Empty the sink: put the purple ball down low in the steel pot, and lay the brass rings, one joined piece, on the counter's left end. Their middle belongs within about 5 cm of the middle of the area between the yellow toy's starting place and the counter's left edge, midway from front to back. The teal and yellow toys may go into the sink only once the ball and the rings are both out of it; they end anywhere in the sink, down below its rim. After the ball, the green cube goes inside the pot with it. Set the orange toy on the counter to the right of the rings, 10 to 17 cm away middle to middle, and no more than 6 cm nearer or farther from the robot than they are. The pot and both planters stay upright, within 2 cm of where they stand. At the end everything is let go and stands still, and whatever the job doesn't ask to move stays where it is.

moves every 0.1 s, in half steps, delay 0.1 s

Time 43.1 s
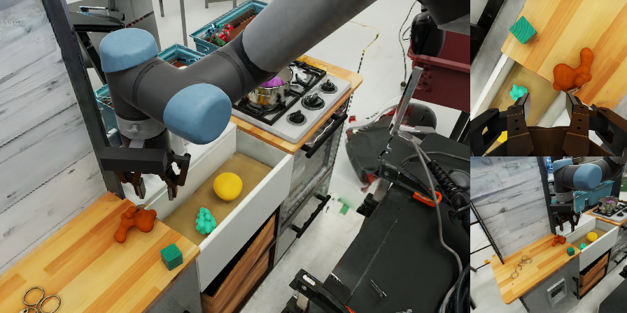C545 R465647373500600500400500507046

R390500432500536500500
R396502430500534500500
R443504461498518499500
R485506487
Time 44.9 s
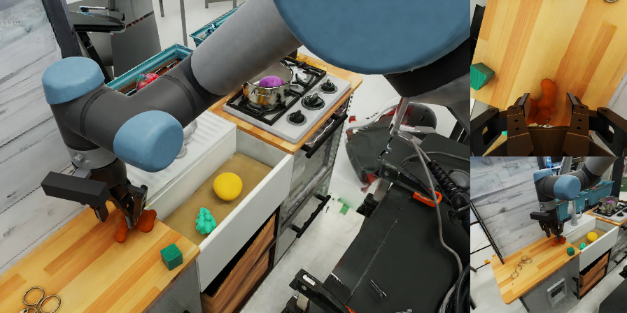C545 R448653362500600499403500525046

R497522501
R497522501
R497530501
R497526501
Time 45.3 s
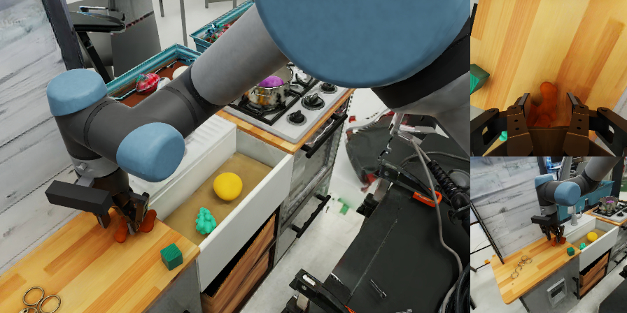C545 R448657362500600499403500525046

R497522501
R497520501502502501500
R497514503
R497506503
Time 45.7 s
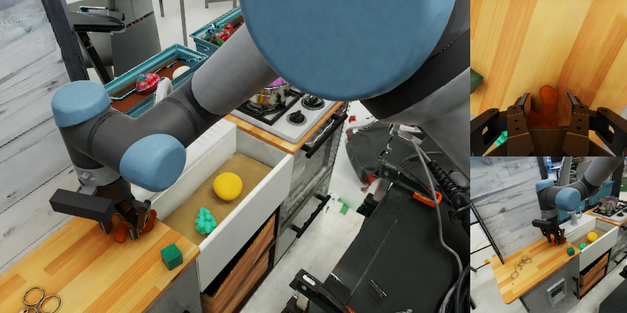C545 R448662362500600500403500526046

hold
hold
hold
R497496501500500500460
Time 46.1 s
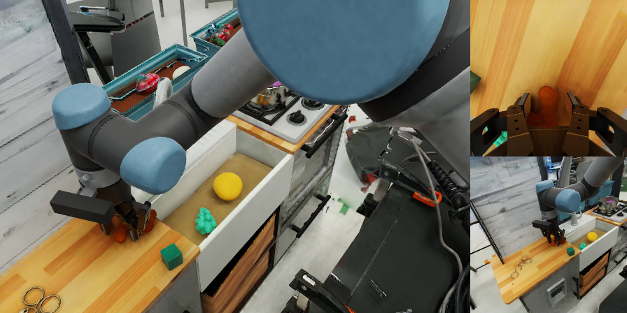C545 R448662363500600500403500526046

R498494499500500500460
R498494499500500500460
R498494499500500500471
R500496500500500500485
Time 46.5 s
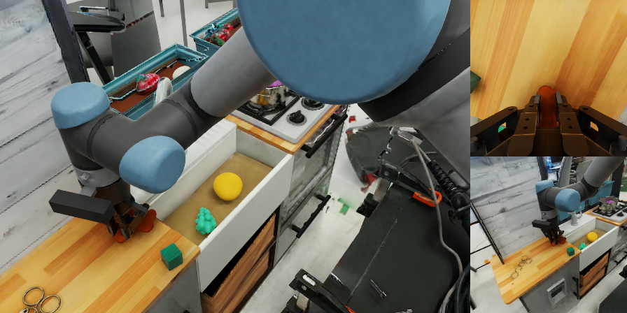C545 R448662363500600500403500526016

R500496500500500500484
R498466499500500500484
R498438499
R500444500
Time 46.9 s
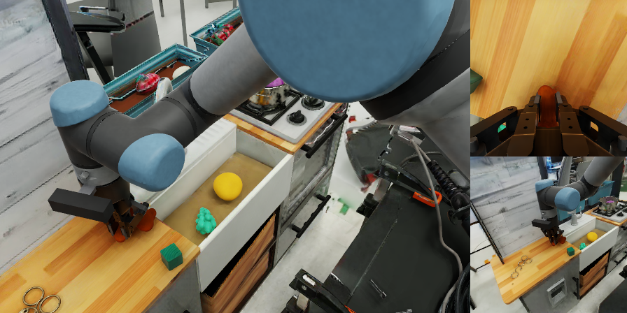C545 R448659363500600500403501526016

R500474500
hold
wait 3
R493498489500492500490
R473500460500470500490
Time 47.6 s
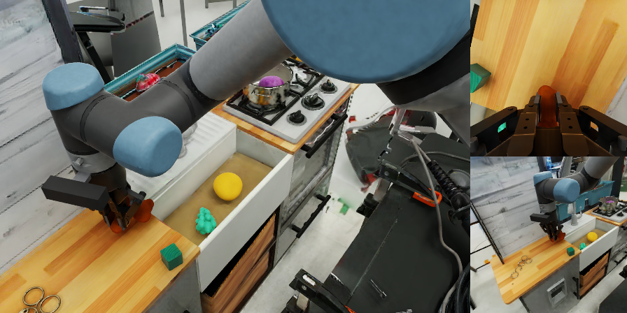C545 R448654362500600500403500526016

R449500424500444500490
R436500399500428500490
R438502400500432500490
R457504425500450500490
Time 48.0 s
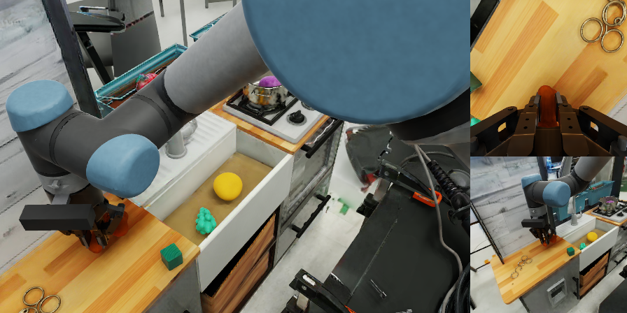C545 R439654349500600500400500493016

R479506462500476500490
R497504489500492500490
R500504500
R500504500
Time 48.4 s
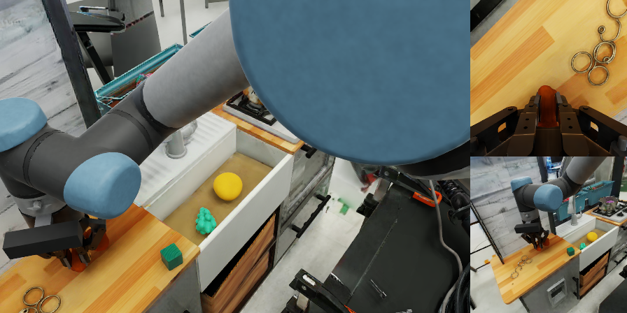C545 R435654342500600500403500477016

hold
R502504501
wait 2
R501514498
R499526497
R499534497
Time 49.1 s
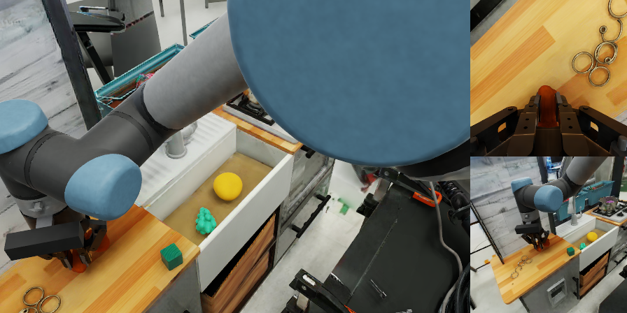C545 R435655342500600500403500477016

R498534499
R498532499
R498522499
R498508499
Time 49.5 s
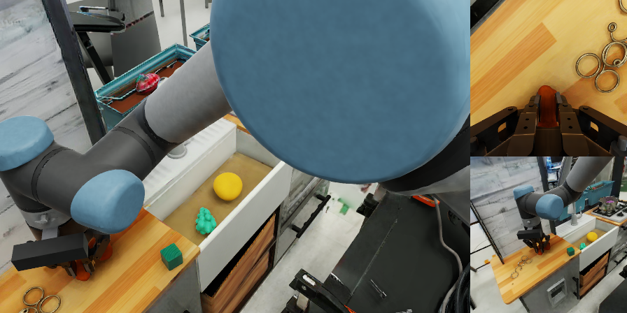C545 R435661342500600500403500477016

hold
R498498499500500500524
R498496499500500500524
R498496499500500500524
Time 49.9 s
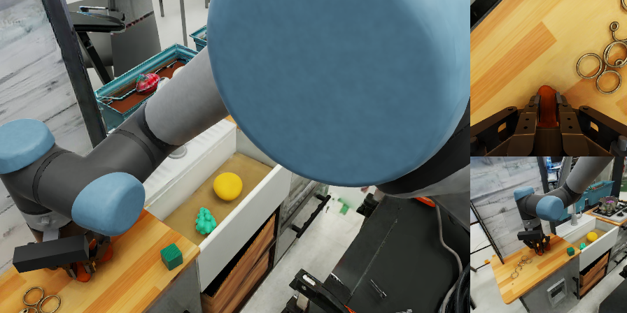C545 R435662342500600500403500477020

R498496499500500500516
R498450499
R498404499
R528394505500496500500
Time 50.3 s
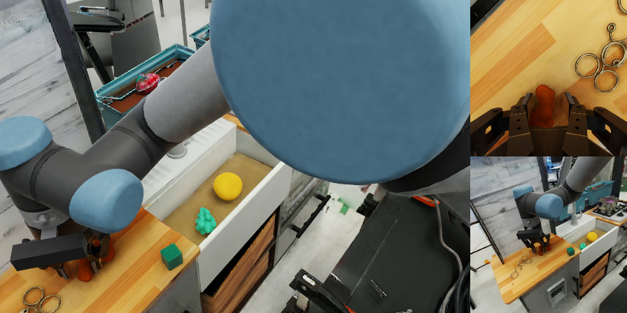C545 R435657342500600500403500477040

R560420511500490500500
R553456511500490500510
R523470507500494500510
R499486502500500500509
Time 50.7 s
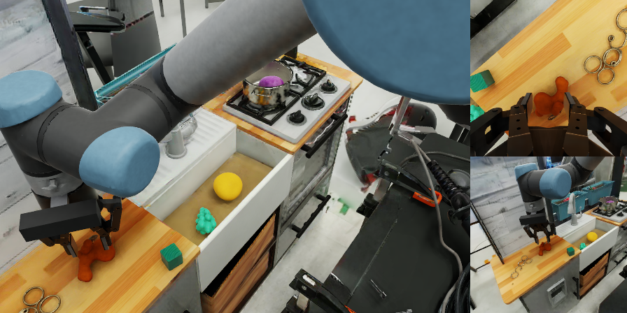C545 R442644343501600500404500472045

R500492500
R499494502
R499496502
R499496502
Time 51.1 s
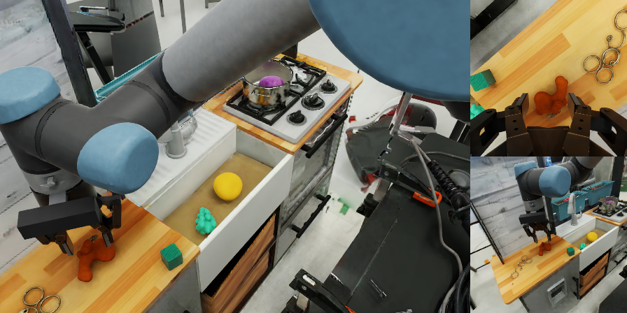C545 R442643343501600500404501473050

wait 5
R513504504500496500500
R548516516500484500500
R590528527500468500500
R625538530500456500500
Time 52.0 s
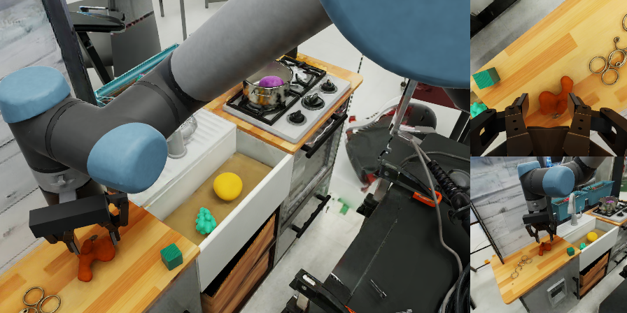C545 R447645345501600500406500467050

R635536525500454500500
R625530516500458500500
R588518508500472500500
R543508504500486500500
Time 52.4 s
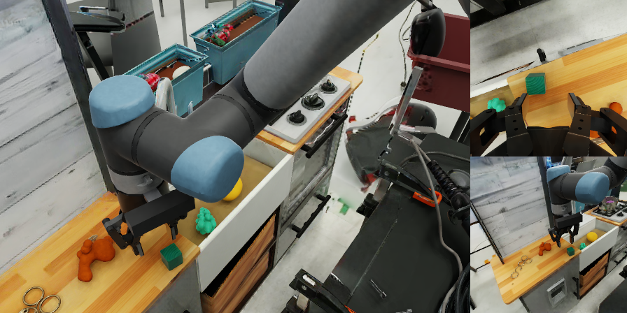C545 R469651349501600500418500443050

R511502499
R500502500
hold
hold
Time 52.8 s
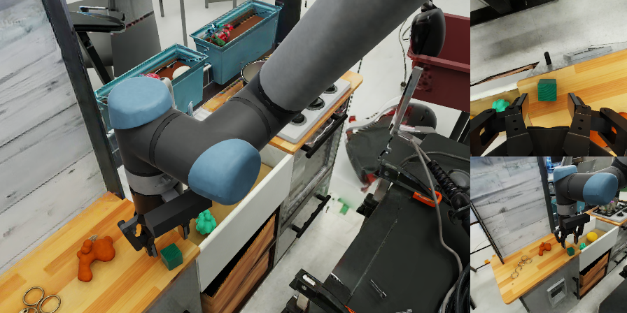C545 R472651349500600500420500440050

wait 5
R503514499
R503526499
R502534501
R502534501
R501534503
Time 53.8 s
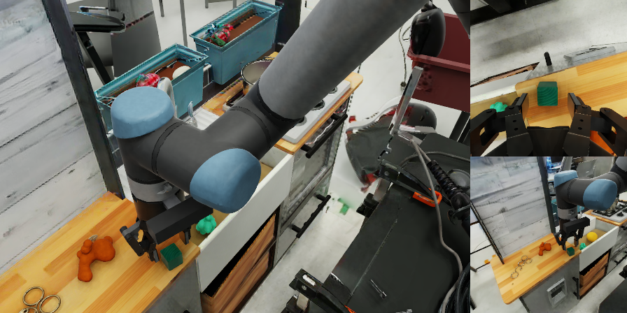C545 R473655349501600500420500440050

R501534503
R499524502
R499510502
hold
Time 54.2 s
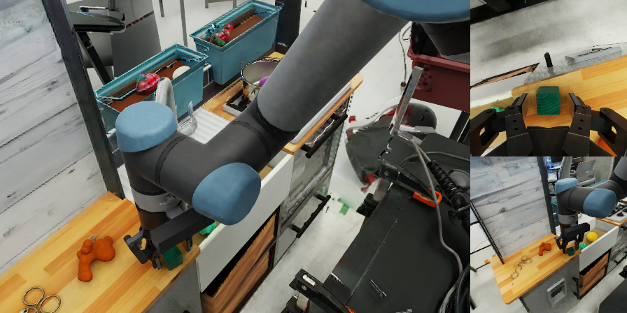C545 R473660349501600500420500440050

hold
hold
R497496501502500501460
R497494501500500500460
R499494502500500500460
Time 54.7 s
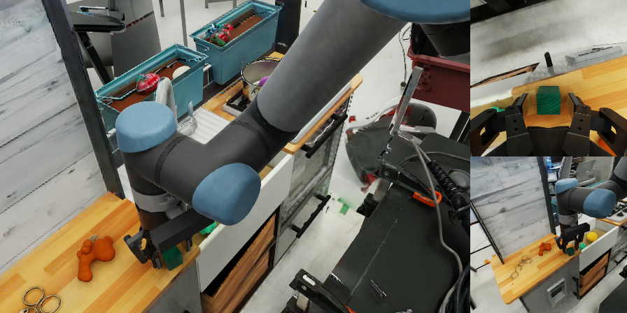C545 R473660349501600500420501440041

R500496500499500502467
R500498500501500503473
R498496499500500500473
R500468500500500500473
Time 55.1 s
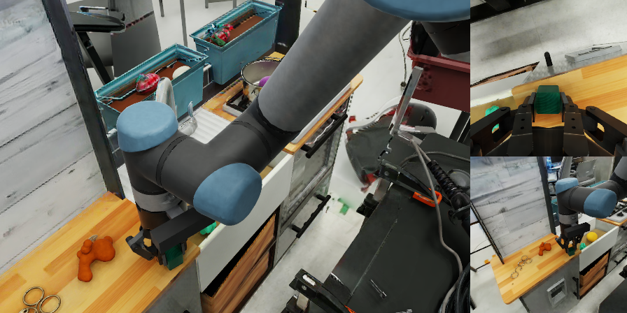C545 R473660350500600500420500440027

R500440500
R519422533501496503490
R536426564503490505490
R552430591507476511490
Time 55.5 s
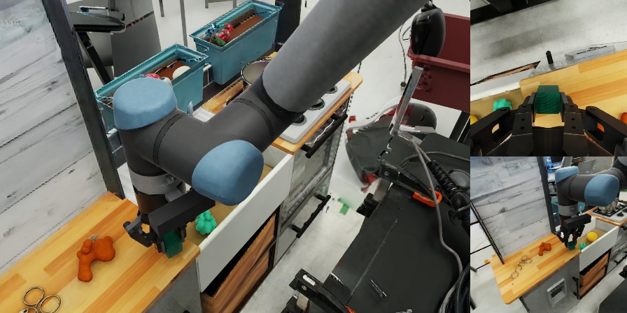C545 R474650353500600500421500439027

R552430591510466514490
R552430593511460516490
R551430590510460516490
R551430590510460516490
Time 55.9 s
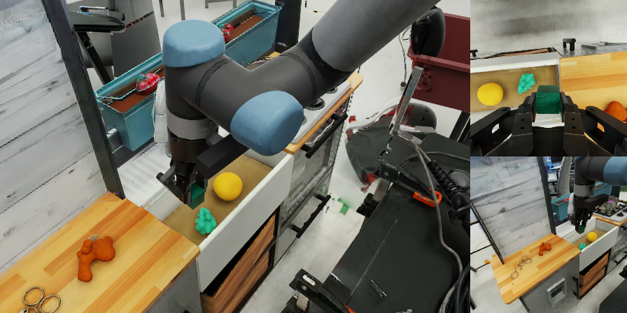C545 R484638369491599505435498424027

R551428590511460516490
R531454559509476511490
R515480524504490506490
hold
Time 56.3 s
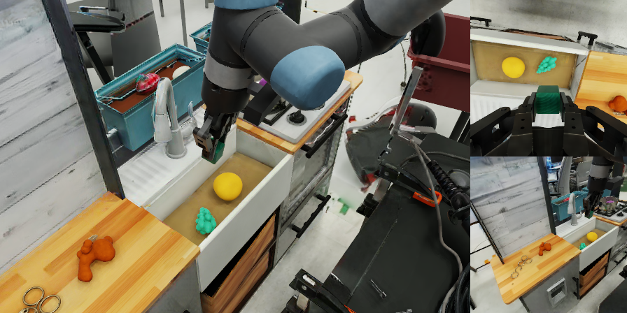C545 R491627383482598508452498413027

hold
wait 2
R498500518
R500502570499494502490
R508506642501488503490
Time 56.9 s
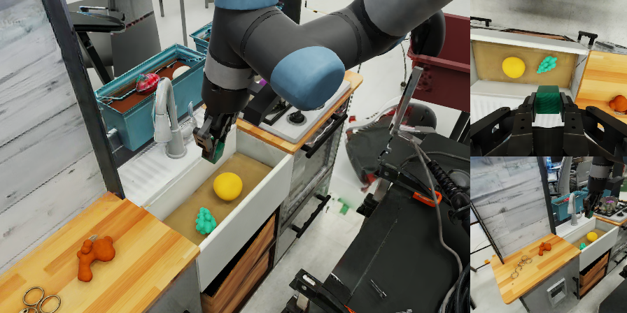C545 R491627385482598508452498412027

R525512708501484504490
R549516750502482507490
R575518766504482508490
R599520757506480508490
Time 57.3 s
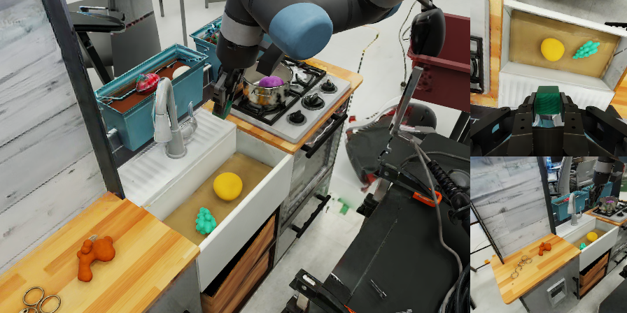C545 R497629421478597507461498408027

R607520726506482506490
R602518678504486506490
R570514613503492503490
R534510549
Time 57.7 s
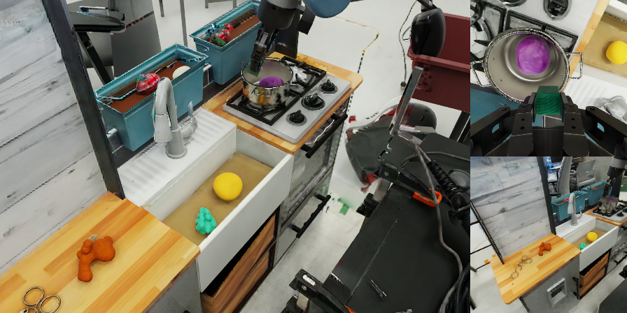C545 R514631460473596508470500405027

R509506511
R500504500
hold
hold
R500504500
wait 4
R493510502
R484518503
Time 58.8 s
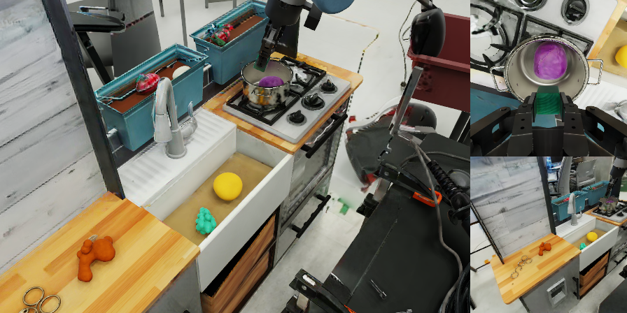C545 R517632464473596508471500404027

R484518503
R488520505
R491524503
R489532503
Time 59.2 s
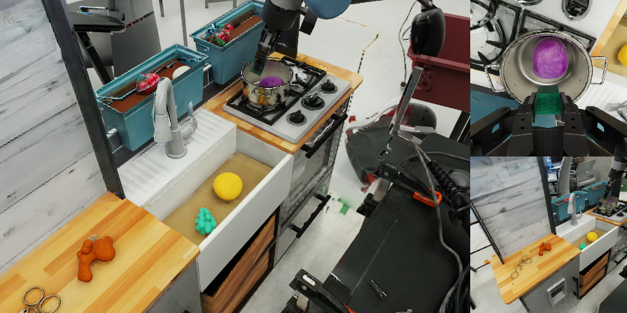C545 R515636464472596508471500404027

R489530503
R491532503
R490530505
R489532503
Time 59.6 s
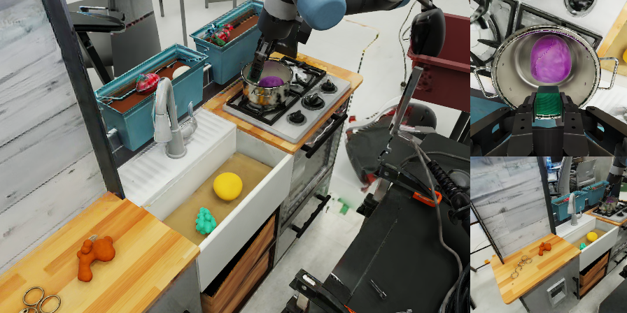C545 R513641465472596508471500404027

R489528503
R494518500
R497506501
hold
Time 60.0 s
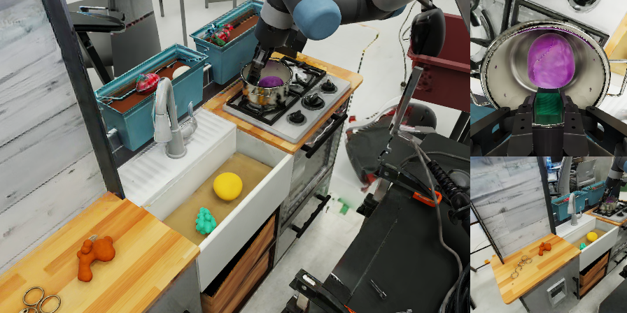C545 R512646465472596508471500404027

hold
R500498500502500501514
R500496500502500501508
R501496498500500500508
